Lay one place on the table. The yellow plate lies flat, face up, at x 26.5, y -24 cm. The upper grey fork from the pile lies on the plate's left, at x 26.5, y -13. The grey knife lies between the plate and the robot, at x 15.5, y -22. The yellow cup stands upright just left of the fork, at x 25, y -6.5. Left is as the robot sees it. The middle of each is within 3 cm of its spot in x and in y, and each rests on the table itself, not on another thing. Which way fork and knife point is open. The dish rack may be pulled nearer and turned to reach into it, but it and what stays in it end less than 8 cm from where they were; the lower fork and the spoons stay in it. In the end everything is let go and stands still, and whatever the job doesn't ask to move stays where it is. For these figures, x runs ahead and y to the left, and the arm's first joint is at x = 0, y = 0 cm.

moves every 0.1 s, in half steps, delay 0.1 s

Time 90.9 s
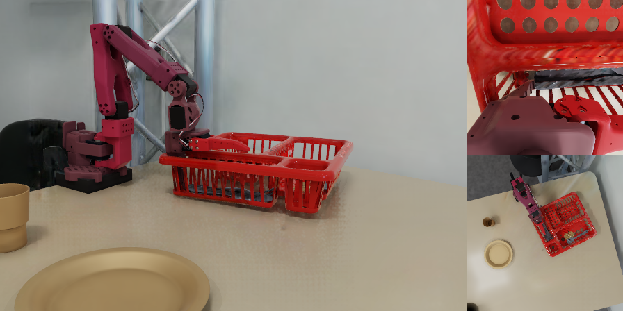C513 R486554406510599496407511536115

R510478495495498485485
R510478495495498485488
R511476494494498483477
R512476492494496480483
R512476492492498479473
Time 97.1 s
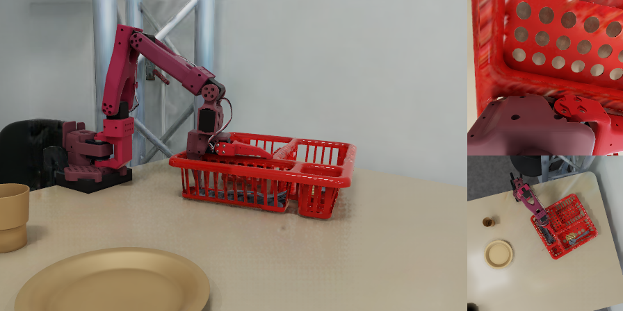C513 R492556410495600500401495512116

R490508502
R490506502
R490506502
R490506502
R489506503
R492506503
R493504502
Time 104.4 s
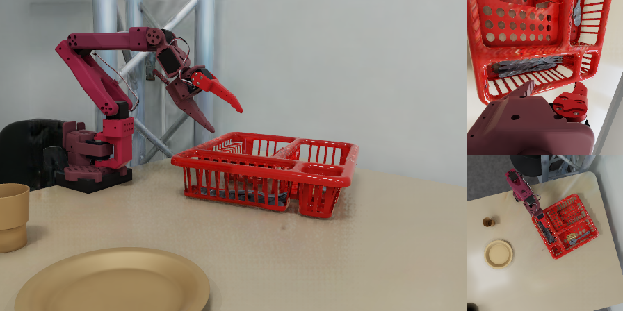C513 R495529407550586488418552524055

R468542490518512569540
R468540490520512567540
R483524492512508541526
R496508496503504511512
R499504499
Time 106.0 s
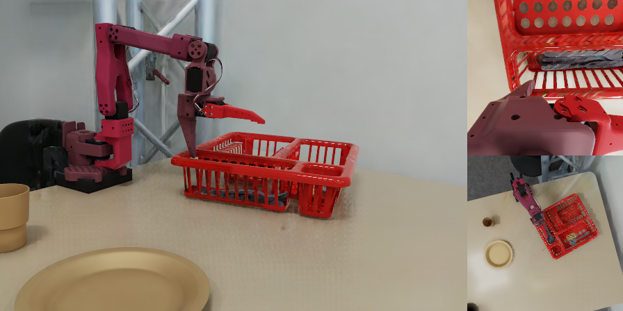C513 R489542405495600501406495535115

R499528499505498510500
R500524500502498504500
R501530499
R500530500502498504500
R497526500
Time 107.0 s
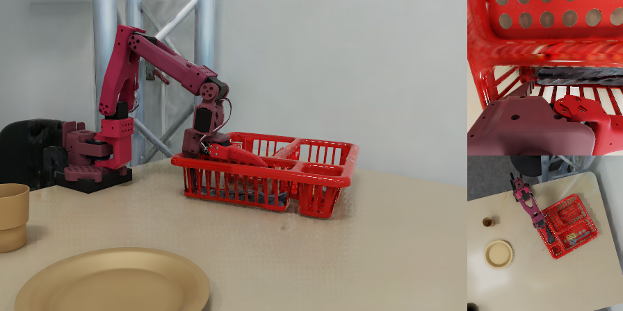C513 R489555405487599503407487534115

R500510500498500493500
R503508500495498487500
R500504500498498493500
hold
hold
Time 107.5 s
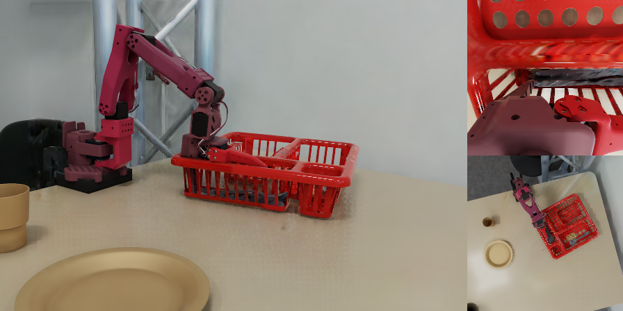C513 R490556404492600501406492535115

hold
hold
hold
hold
R507502498497500489500
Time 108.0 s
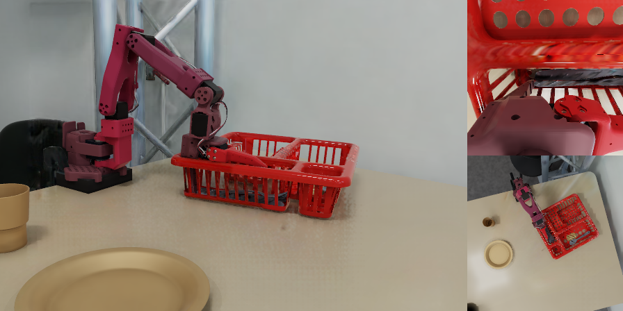C513 R490556404493600501406493534115

R513500495492498479500
R508498497495498485500
R504498498497498492500
R504498498498498493500
R506498497497498494500
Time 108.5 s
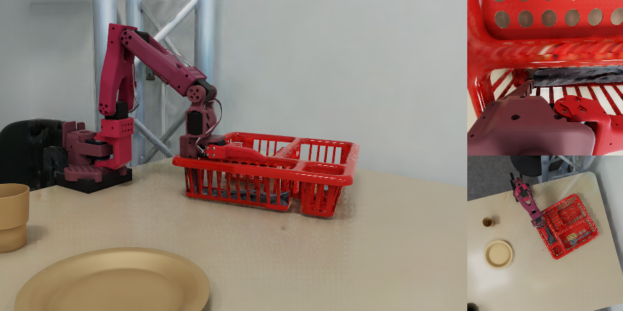C513 R491556404503600498406504533115

R506496497
R506492497497498494500
R507490495498498493500
R508486494498498493500
R510482493497498492500
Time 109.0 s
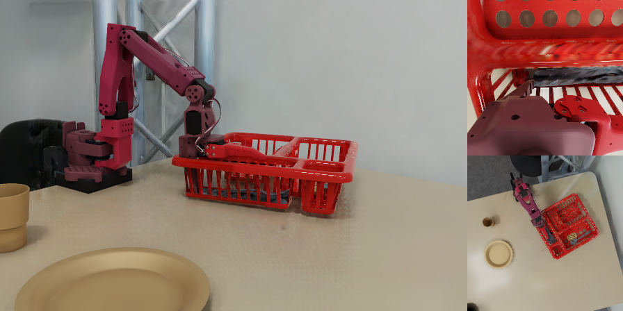C513 R491556404505600497405505531115

R510480493497498492500
R511478494497498489493
R511476494495498485493
R513476495494496483485
R513478495494496483488
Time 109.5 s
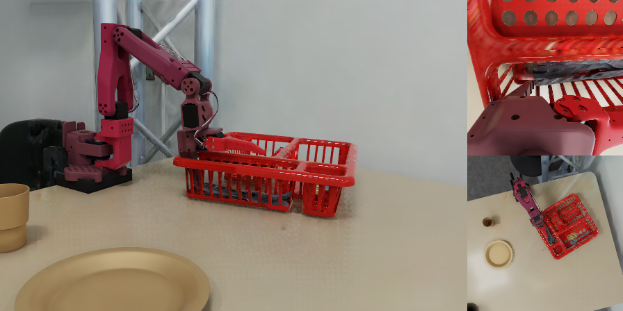C513 R492552403511599495405512528108

R511478494494496483477
R511476494492494482483
R511474494492494479473
R511476494491496478481
R512476492487496472472
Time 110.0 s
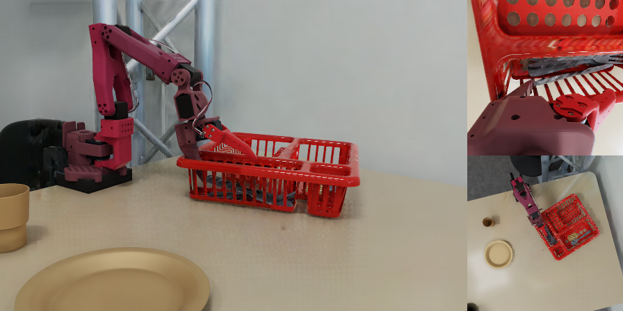C513 R494548402526596490406527522074

R513474495486496468481
R513476495487498467472
R511478494487500467481
R511480494489504465471
R514482494491506462479
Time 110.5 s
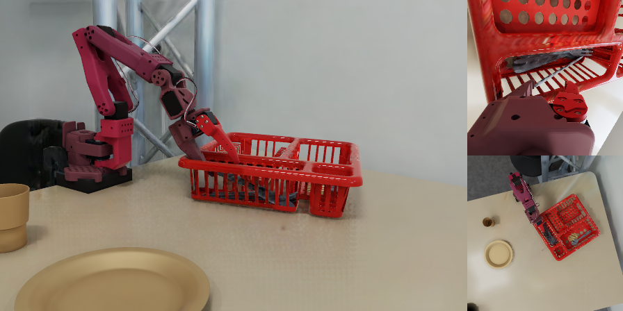C513 R497543400552583481418555516033

R514484494493506466478
R514484494496506469487
R510488495498506479488
R506492497501504487494
R500482500500502489500
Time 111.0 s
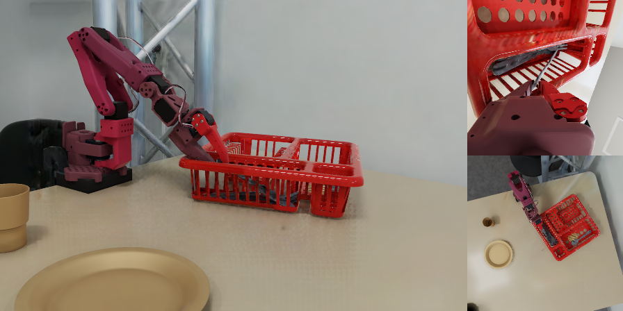C513 R500541399570567475434574513005

R496470502498502490500
R490442505497500486500
R485422508495500482498
R492408506493500475498
R496404504493500472498
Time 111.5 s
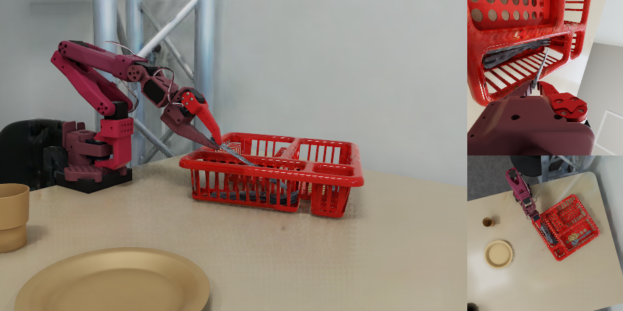C513 R498530400576558472442581511003

R497440503495500482498
R500476500498500493498
R500490500
R500492503
R499494501
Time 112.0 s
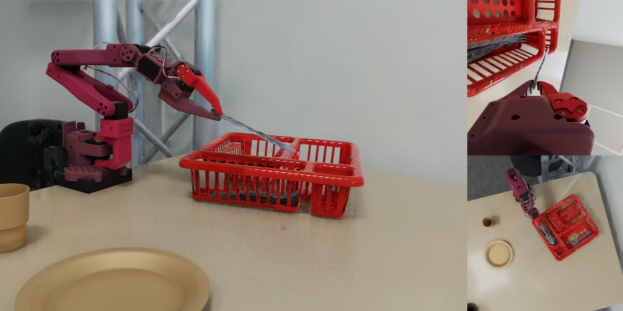C513 R498520400582550471450586509003

R499494501
R500494500
R501496501
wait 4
R486500471514526488498
R471502443524548476498
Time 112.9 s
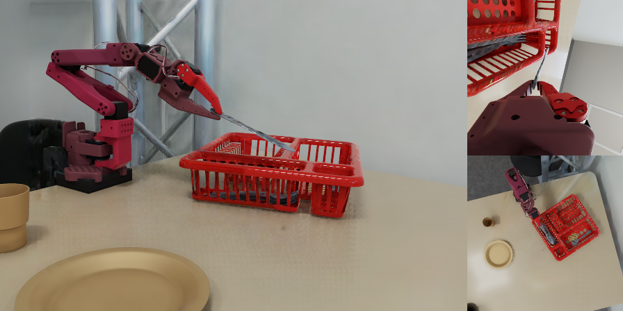C513 R497519399581549469452587512003

R460510434526556475498
R456512438527554473498
R452514443526554472498
R448518444526554472498
R444524446526556472498
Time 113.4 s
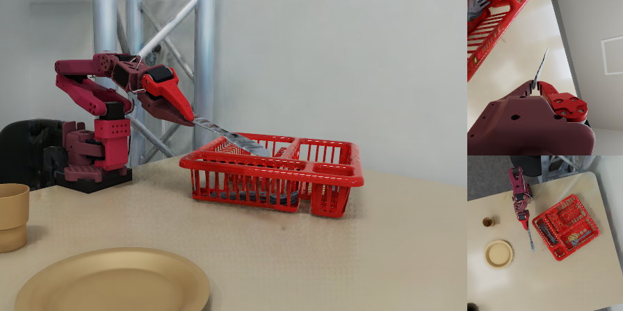C513 R486521383570541441492586550003

R443530450526554472498
R439534457526554472498
R435536462527554473498
R431536466524556471498
R431540472524554471498
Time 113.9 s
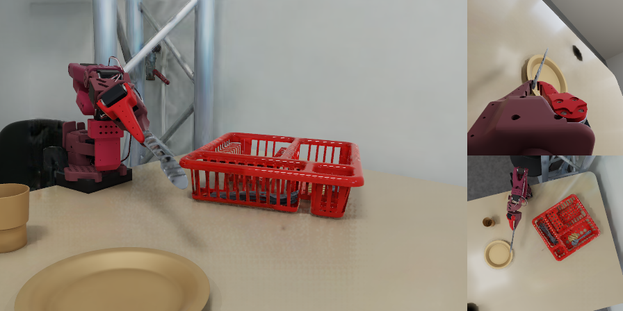C513 R471527371545540420545568559003

R430544479523554469498
R427542485520556469498
R426546492520554469498
R428552496518554468498
R450566501523538481498
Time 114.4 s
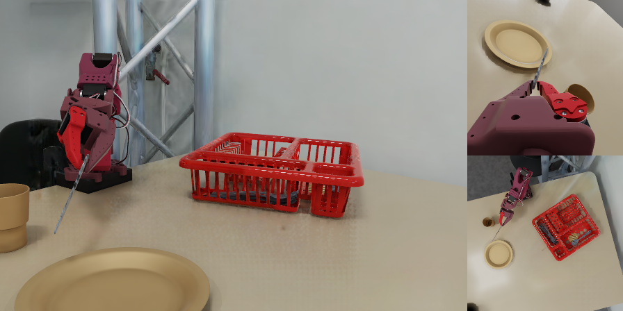C513 R452536365514544411586538533003

R472582507529520492498
R485584508530510497498
R487582505527506500498
R492562512526504502514
R497540519524502500510
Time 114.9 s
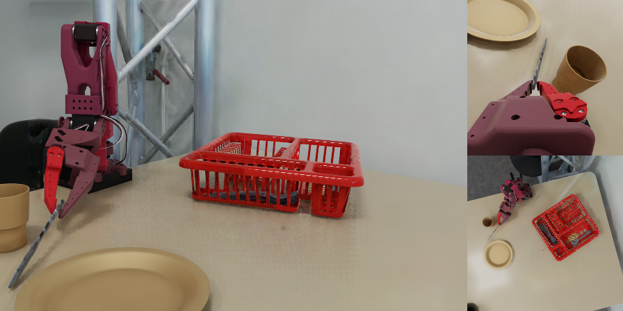C513 R446551364504556417593528524004

R500504511510500501514
R503488511504498501509
R502462515500498500512
R501468514500500500508
R502456510494500500505
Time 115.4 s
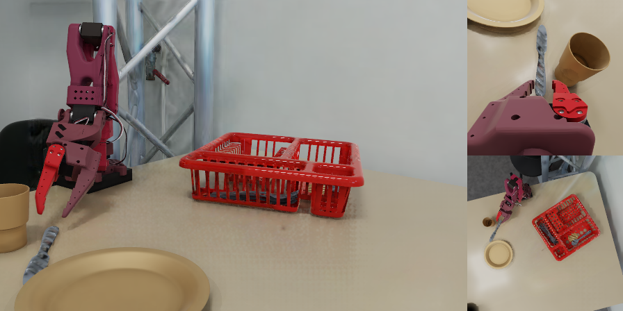C513 R446549367504562422593527525023

R501472514
R502484504
R502502504
R500508506
R502506504
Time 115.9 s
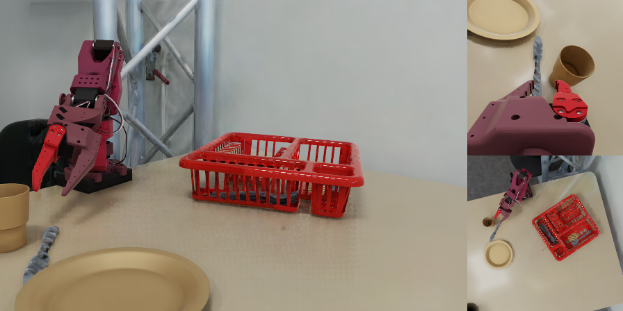C513 R446544368503560420593527524026

R502506504
R502506504
R502506504
hold
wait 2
R530492503512472514511
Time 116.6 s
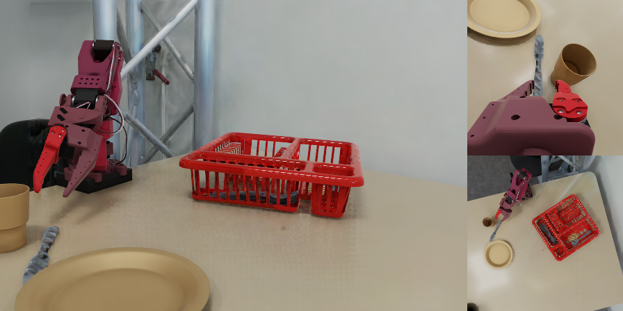C513 R446544368504561421593527525026

R563482506521444527511
R574464503513434531517
R573468510513432531512
R570470515513432531517
R569474523514432529512
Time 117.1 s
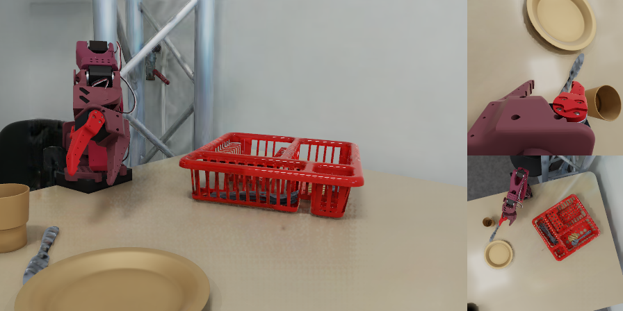C513 R461540372523577440560538571047

R565476530511432529517
R562476533511432529512
R557476539510430531517
R554478544507430528512
R550482549505430527517
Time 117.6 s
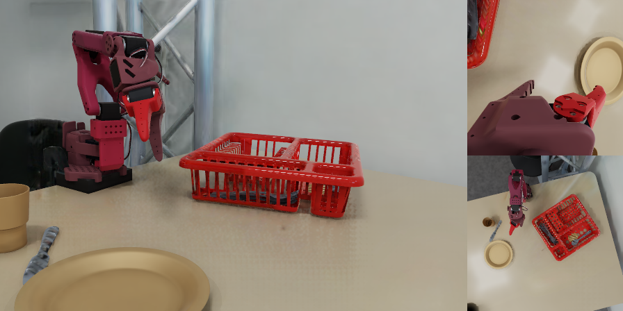C513 R477535381528590468493536593072

R546486550505428527512
R545494552505430527517
R543500553505430527512
R539506555505428527517
R536514558504428525512
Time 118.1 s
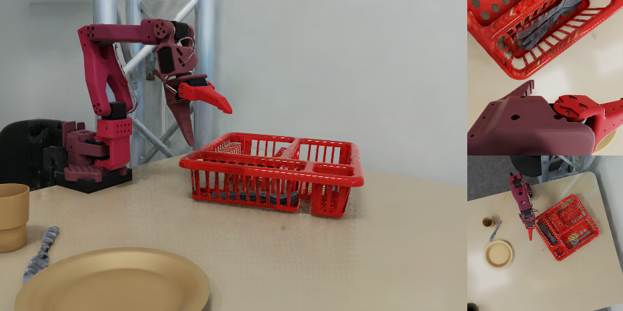C513 R489533396518598490430520568097

R528520564504428525517
R521520566504428525511
R513510536502458513507
R505502507500490503500
hold
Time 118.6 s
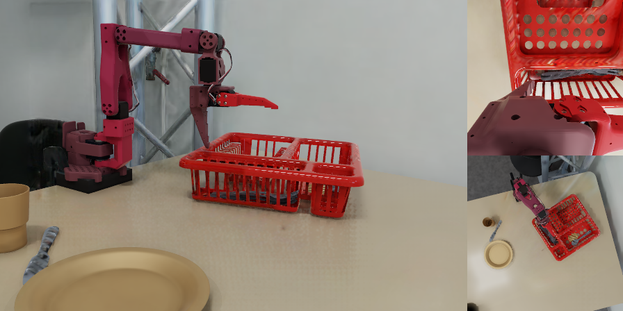C513 R494537409503600499403503524115

hold
R500530494502498510500
R498556490504498520500
R497558489505500521500
R497534492503500511500
R501528496502500504500
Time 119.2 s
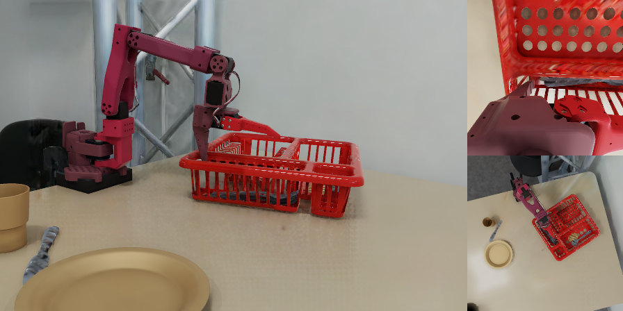C513 R493545408491600501403491523115

R504532496
R500534497502500504500
R500526497
R500520497502500504500
R500518497500500500500
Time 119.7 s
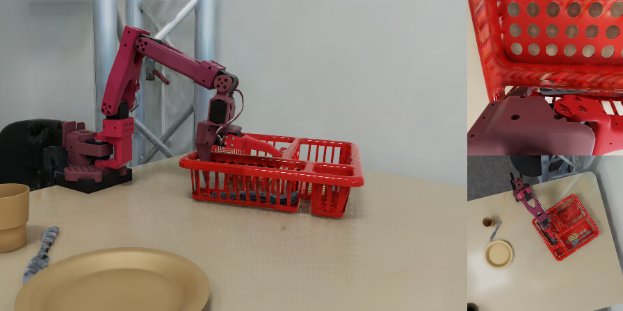C513 R494552408488599502403488523115

R503516497500500494500
R500516497498500496500
R500512497
R503510497498500493500
R504510496498500490500
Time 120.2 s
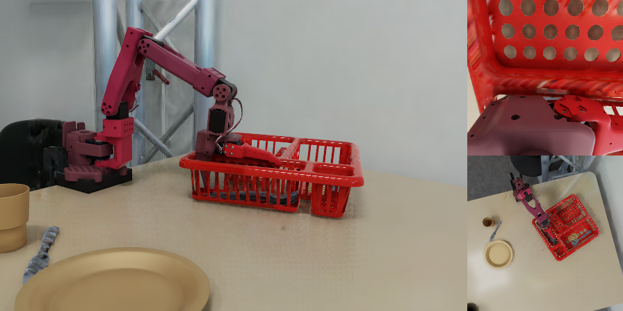C513 R495556408492600501403492523115

R503506497
R501502499
hold
hold
hold
hold
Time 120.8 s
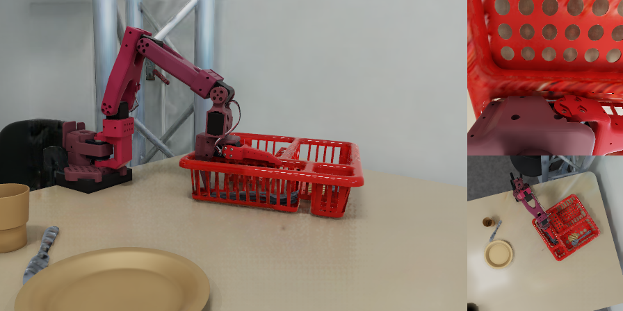C513 R495556407495600500403495523115

hold
hold
R501502496498502496500
R504502496497502492500
R504500498498500493500
R506500497498498493500
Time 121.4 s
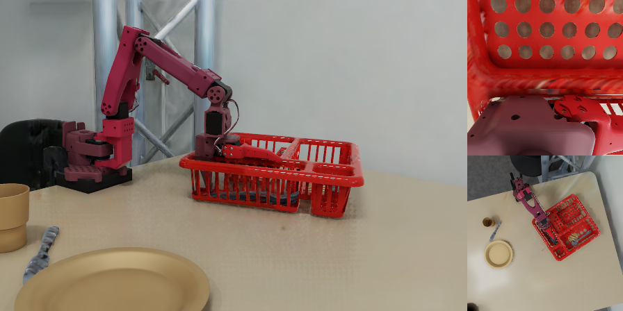C513 R496556407500600499403500523115

R507500495500498494500
R506500497498498496500
R506500497
R507500495500498497500
R507498495498496496500
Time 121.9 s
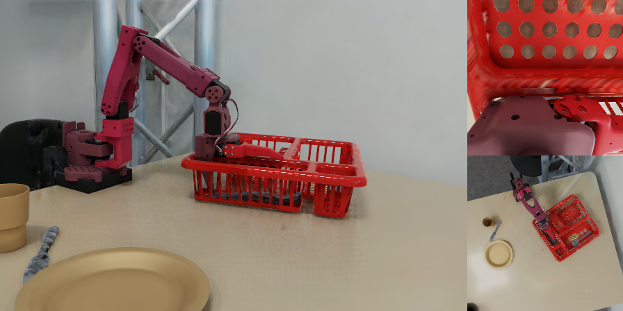C513 R497556406503600498402503521115

R507498495
R510494495
R508494497500498497500
R507492498498498496500
R507488498498498496500
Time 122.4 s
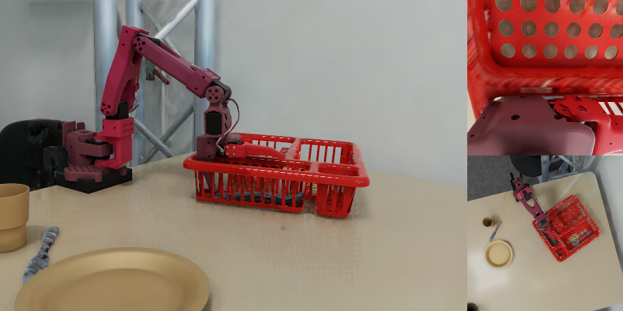C513 R498556406504600498402504519115

R510482498498496493500
R511478497497498492500
R513476498497498486493
R511476500495498485493
R510476498495498485485
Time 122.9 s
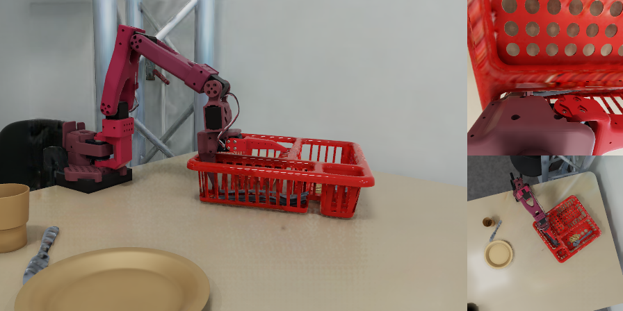C513 R499553405510599497402510517112

R513474498495498482488
R513474498495498479478
R515472498493498478483
R508478500495500479472
R511476500493500475480
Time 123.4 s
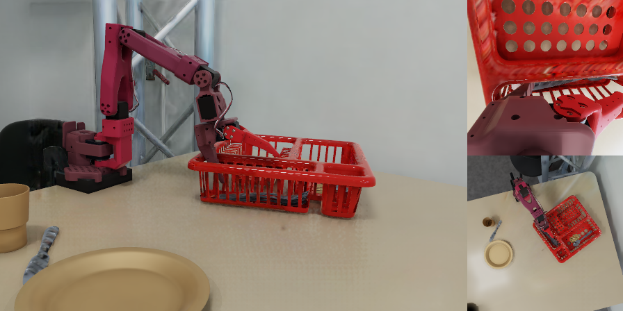C513 R501548405525597493405526515082

R511476500492498471473
R513476498491498465482
R508482500492498471481
R508484500495500476489
R508486500495500479486
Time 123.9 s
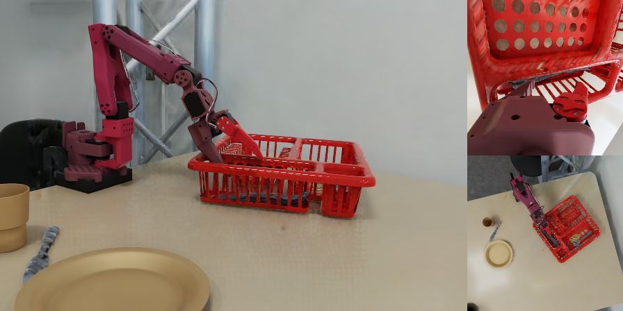C513 R504545404548587487414550512046

R510486501496500478490
R511486500496502472476
R515484498496504466480
R515486498497504470478
R517486499499504475487
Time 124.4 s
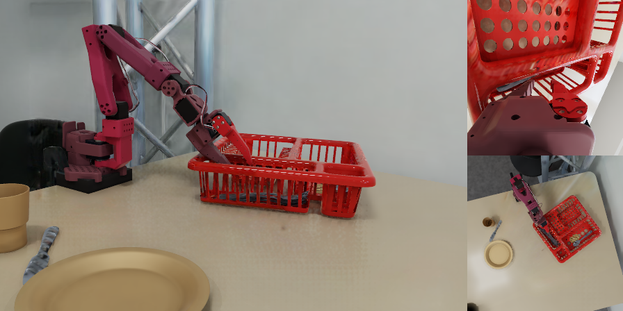C513 R507542403568572483429569509016

R513490501501502482488
R507494501501502487495
R500486503500500492500
R493474505500500492500
R489442506498500485500
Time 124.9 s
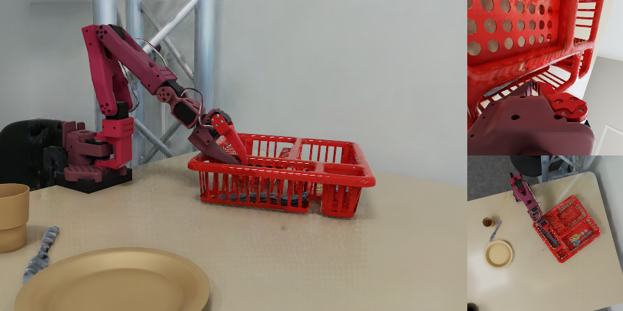C513 R509539403577560481440580508000

R485424508498500482500
R490410507498500476500
R495408506498500476500
R500440503498500482500
R500476503500500492500
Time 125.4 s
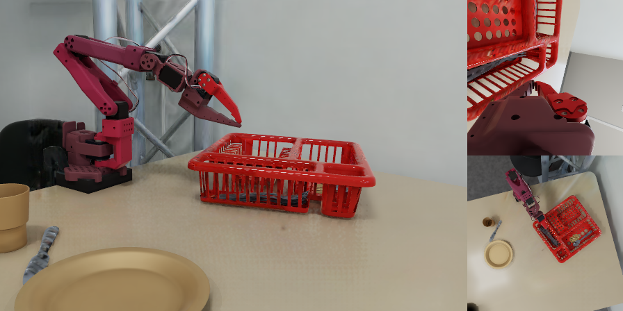C513 R506522404585548478452587506000

R499492504
R500492506
R500492503
R500492503
R500494503
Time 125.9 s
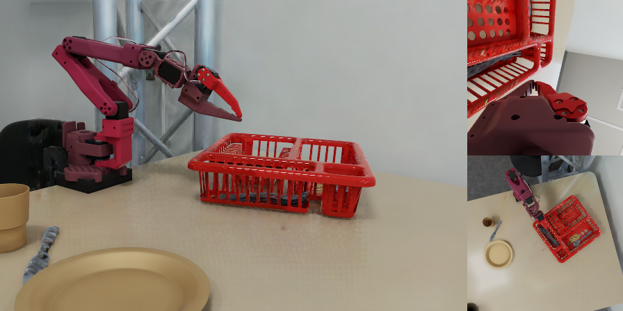C513 R505521404586547478453588505000

R501496501
hold
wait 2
R493516502508500529529
R486534503514500559529
R485542502516500569540
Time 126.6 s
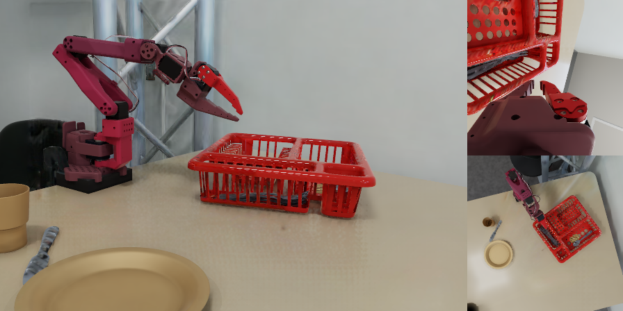C513 R504522404578559480442581509015

R485544502514498570535
R485544502516498569540
R482544502516500569539
R482542502517498570540
R485542502517496570540
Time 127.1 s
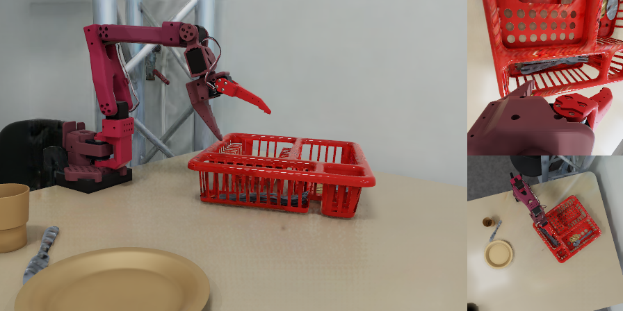C513 R499532405527596493406527519083

R492528500510496539526
R497512500502498510512
hold
hold
hold
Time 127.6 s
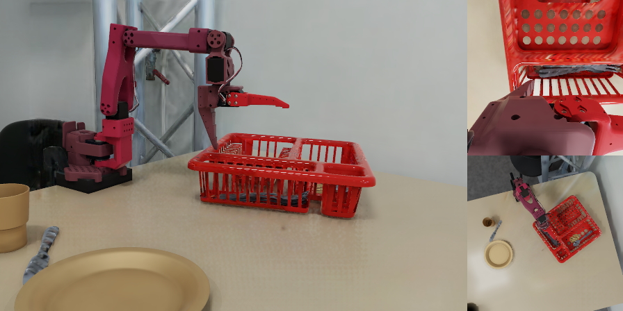C513 R498536406503600498402504519115

hold
R499532499503498511500
R498560496505498521500
R497566497507500522500
R497536497503500511500
R500530497
R503534497
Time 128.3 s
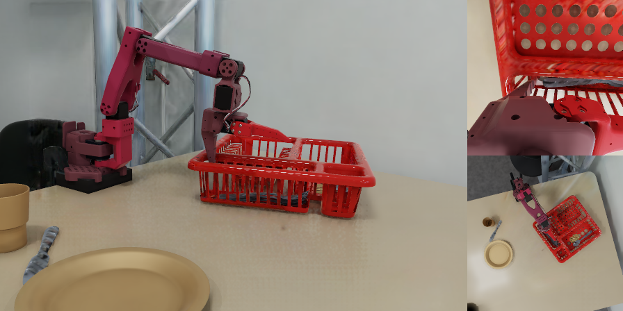C513 R498547405492600501402492517115

R497536500
R497530497502502504500
R496520499
R499516499500500500500
R501518499
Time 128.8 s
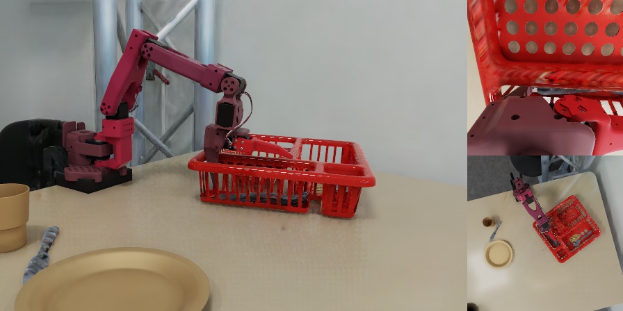C513 R498553405492600501402492517115

R499520499499502499500
R496514499
R497510500500500497500
R501510499497500492500
R503506497497502489500
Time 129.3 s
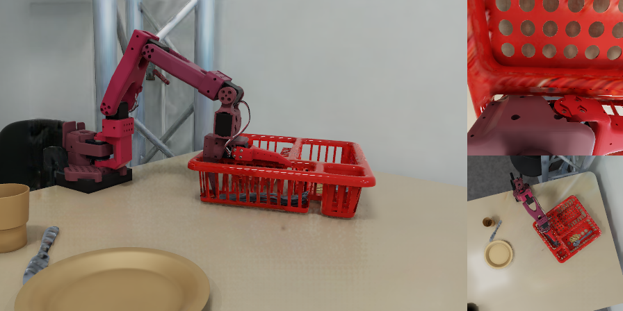C513 R499556405496600500402496517115

R501502499497502486500
R501502499497500486500
R501502499497500489500
R501504499498502493500
R500504500
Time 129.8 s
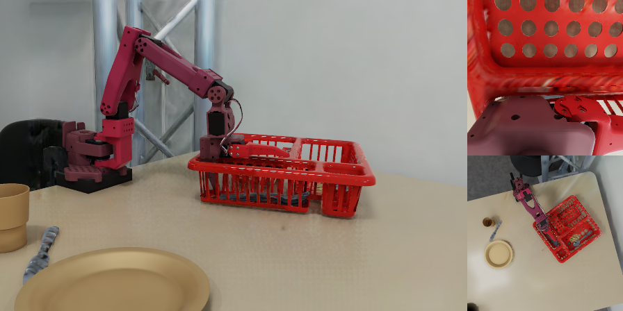C513 R500556405507600497402507517115

R500504500
R500504500
R500504500
R500504500
hold
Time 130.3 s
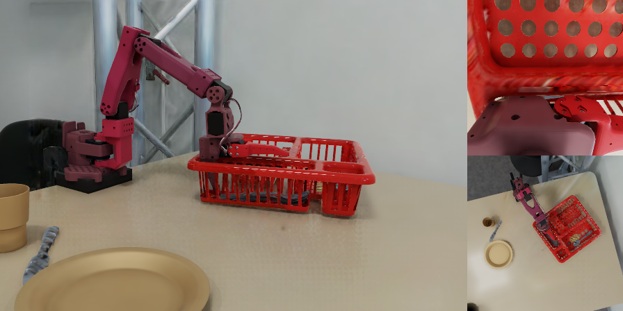C513 R500556405508600497402508517115

hold
R503504500501498501500
R504504498
R504502498502498504500
R504502498500496506500
R506500497
R504500498
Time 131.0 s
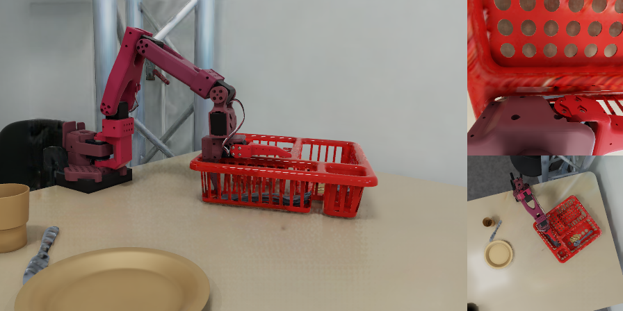C513 R501556405506600497402507516115

R506498497500496503500
R506496497
R506494497499498499500
R506492497
R506490497498498496500
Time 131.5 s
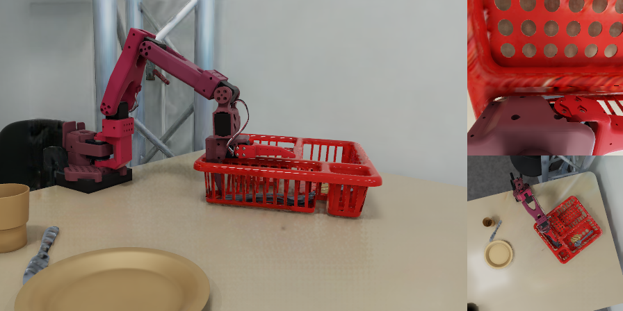C513 R502556404506600498401506514115

R506486497498496496500
R504484496498496496500
R507482495498498493500
R507480495497500489493
R507478498497498489493
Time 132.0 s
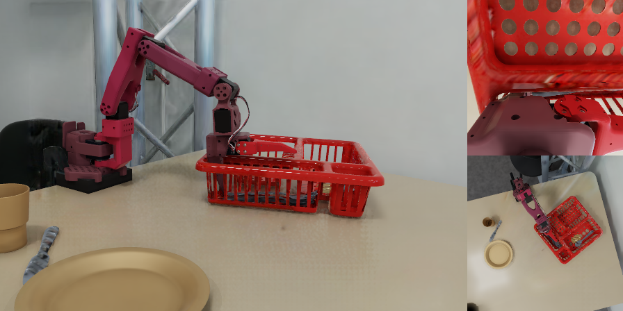C513 R503554404509600497401509512115

R508478497497498486485
R508480497495498485488
R504482498495498485477
R506480497495498482483
R506480497494498480473
